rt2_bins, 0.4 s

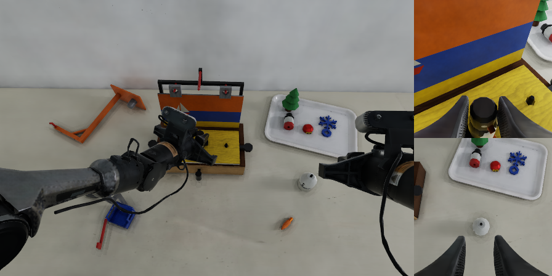R 326 -266 235, 64 0 -77, 1 -100 0, 25. L 473 15 102, 75 -44 -50, -51 -86 -1, 27. Camera 91 -20 628, 58 2 -81, 4 -100 0

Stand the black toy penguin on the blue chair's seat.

0 128 128 128 128 128 128 191 128 128 129 127 128 129 226
